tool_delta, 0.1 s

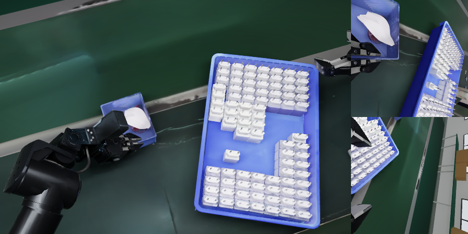R 357 614 406, -51 58 63, 77 -1 64, 107. L -108 786 220, 64 73 24, 36 0 -93, 7. Camera 848, 0 94 35, 100 0 0

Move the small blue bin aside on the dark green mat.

L499500501500500500493
